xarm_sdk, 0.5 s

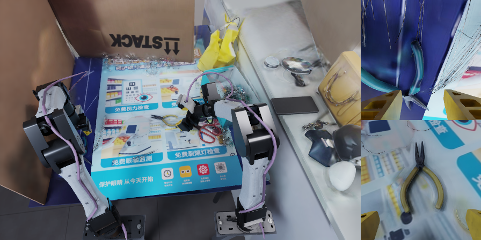R 430 -21 53, 23 75 -62, 95 -31 -1, 85. L 344 393 70, -9 -3 -100, 29 -96 0, 40. Camera -114 12 837, 56 -3 -83, -4 -100 1
right.set_servo_cartesian([430.0, -21.4, 53.1, -178.8, -51.6, 71.2])
right.set_gripper_position(767)
left.set_servo_cartesian([343.9, 392.6, 69.7, 179.9, 5.5, 17.1])
left.set_gripper_position(359)

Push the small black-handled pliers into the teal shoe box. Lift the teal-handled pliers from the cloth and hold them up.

right.set_servo_cartesian([429.3, -13.0, 55.2, -178.1, -53.3, 72.5])
right.set_gripper_position(756)
left.set_servo_cartesian([338.3, 393.0, 69.6, 179.9, 7.3, 18.0])
left.set_gripper_position(358)
